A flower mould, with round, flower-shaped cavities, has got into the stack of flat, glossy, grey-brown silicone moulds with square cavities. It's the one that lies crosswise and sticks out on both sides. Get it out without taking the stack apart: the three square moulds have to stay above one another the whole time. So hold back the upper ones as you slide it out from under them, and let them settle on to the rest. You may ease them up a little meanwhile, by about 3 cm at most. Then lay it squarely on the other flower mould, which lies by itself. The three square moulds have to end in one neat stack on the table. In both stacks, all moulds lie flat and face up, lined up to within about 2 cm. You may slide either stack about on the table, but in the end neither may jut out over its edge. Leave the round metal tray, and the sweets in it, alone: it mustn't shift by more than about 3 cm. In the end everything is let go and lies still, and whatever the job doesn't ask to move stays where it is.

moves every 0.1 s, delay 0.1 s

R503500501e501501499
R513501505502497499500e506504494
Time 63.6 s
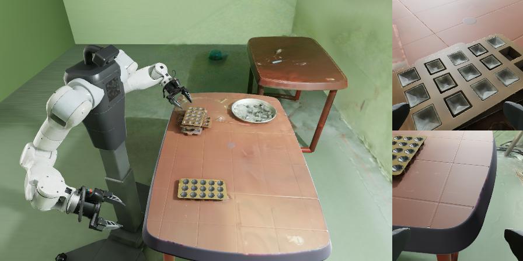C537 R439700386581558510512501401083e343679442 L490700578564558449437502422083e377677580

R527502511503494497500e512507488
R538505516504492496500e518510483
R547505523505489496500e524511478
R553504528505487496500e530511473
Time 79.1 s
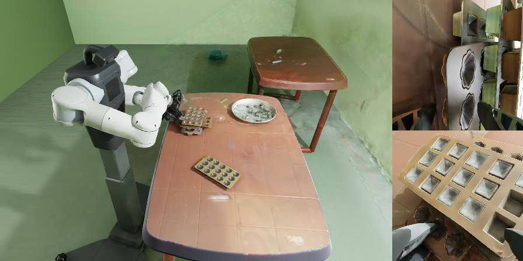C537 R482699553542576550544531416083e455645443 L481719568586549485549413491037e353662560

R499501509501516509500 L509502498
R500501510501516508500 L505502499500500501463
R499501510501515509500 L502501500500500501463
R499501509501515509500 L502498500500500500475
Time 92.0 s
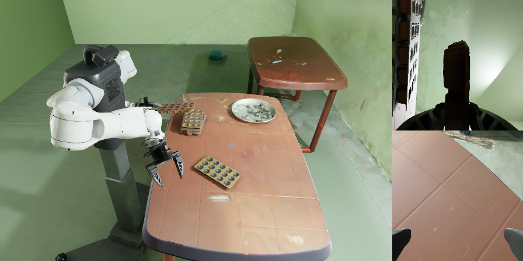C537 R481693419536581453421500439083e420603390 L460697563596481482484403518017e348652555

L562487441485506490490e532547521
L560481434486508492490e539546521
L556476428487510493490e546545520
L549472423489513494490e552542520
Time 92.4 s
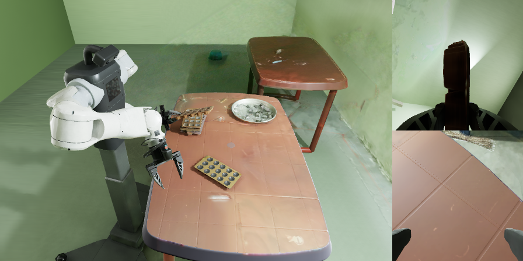C537 R481693419536581453421500439083e420603390 L486692537591465479475411539017e362671564

L541471421492514496490e557536519
L532472421495515499490e561530519
L523475421499516500490e564523518
L515480426503516501490e566516517
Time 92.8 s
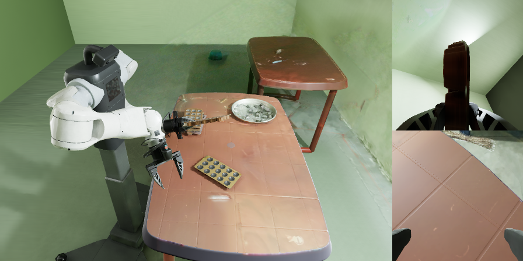C537 R481693419536581453421500439083e420603390 L503681504584460464482417552017e386685573

L509489432506515502490e566508516
L504498441510513502490e564501515
L501508451513511503490e560494515
L502517463515509503490e555488515
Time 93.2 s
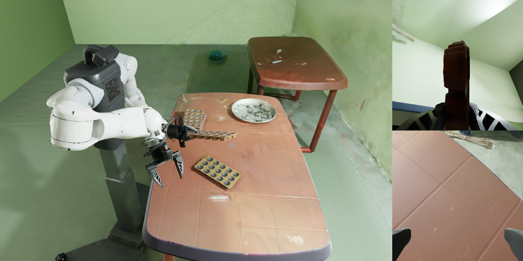C537 R481693419536581453421500439083e420603390 L506679478577469444496410544017e413688580

L503523476517507503490e550484514
L507527488518504503490e544480514
L509528497518502502490e538479512
L511527506517500502490e532479511
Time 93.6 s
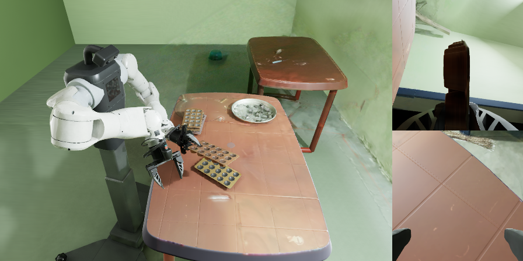C537 R481693419536581453421500439083e420603390 L508691469573490433504402520017e433681586

L513525512515498502490e525480510
L513521514513498501490e520482508
L511517514511498501490e515485507
L509512512508498501490e510489505
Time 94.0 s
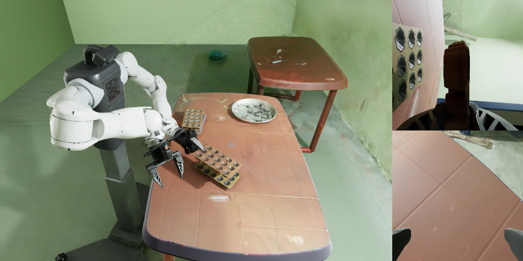C537 R481693419536581453421500439083e420603390 L514702474575507434507400498017e443674590

L505505507504499500490e506494503
L502500502e502498501
hold
L500498499
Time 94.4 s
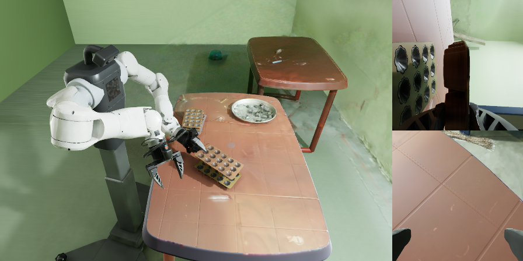C537 R481693419536581453421500439083e420603390 L515704477576511436508401493017e446671591

L500498499
L500498499
L500498499
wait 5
L501505500501501501490
L501511501502501503490
L502514502503501504490
L502515501503501504490
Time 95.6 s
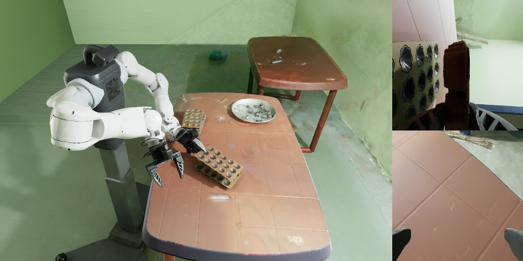C537 R481693419536581453421500439083e420603390 L515707477575514435510401491017e446671591

L502514501504501505490
L501515501506500506490
L501510500508500509522
L501510500511500512523
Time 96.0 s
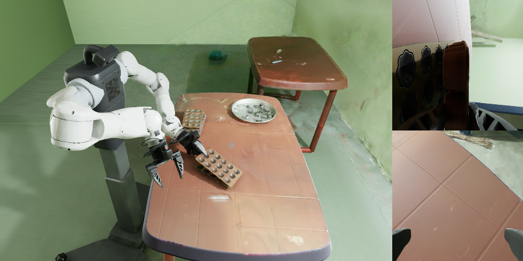C537 R481693419536581453421500439083e420603390 L516711477573521435516402486016e447670590

L500507500512500513515
L500504499511500512500
L496502503508500510500
L492502506506500508500
